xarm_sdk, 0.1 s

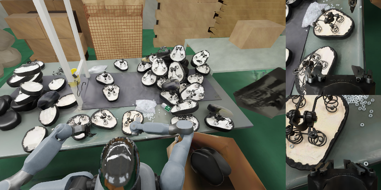R 499 -53 80, 36 -3 -93, -19 -98 -4, 25. L 454 294 235, 49 -40 -77, -87 -19 -46, 76. Camera -128 -61 1224, 70 -4 -71, -3 -100 2
right.set_servo_cartesian([499.4, -53.3, 80.1, -177.4, -21.1, -11.7])
right.set_gripper_position(204)
left.set_servo_cartesian([453.9, 293.9, 234.7, -149.3, -26.3, -92.7])
left.set_gripper_position(623)

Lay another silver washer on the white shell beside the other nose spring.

right.set_servo_cartesian([488.0, -87.6, 73.1, -178.7, -19.8, -7.3])
right.set_gripper_position(206)
left.set_servo_cartesian([453.8, 293.9, 234.5, -149.3, -26.3, -92.8])
left.set_gripper_position(618)
